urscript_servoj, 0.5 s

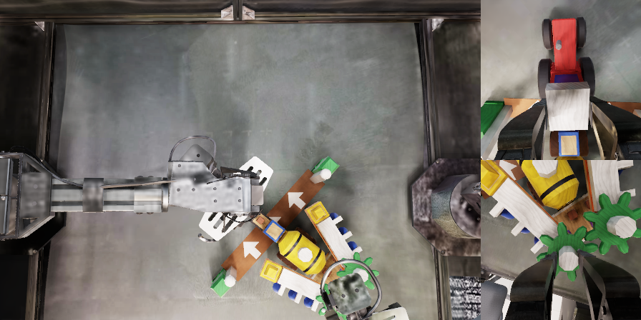R joints 40 2 15 -15 78 114, -175 -178 149, 24 10 -97, 36 -93 -1, 19. L joints 2 26 -12 2 79 -142, 6 2 103, 1 4 -100, 79 -62 -2, 40. Camera -6 -8 861, 12 1 -99, 0 -100 -1
servoj([0.7068, 0.0294, 0.2631, -0.2572, 1.3603, 1.9946]) # right
rq_move(179) # right
servoj([0.0281, 0.4472, -0.2141, 0.0277, 1.3717, -2.4818]) # left
rq_move(98) # left

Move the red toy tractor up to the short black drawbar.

servoj([0.7012, 0.0352, 0.2617, -0.2534, 1.3589, 1.9942]) # right
rq_move(255) # right
servoj([0.0720, 0.3821, -0.1076, 0.0563, 1.3287, -2.2104]) # left
rq_move(255) # left
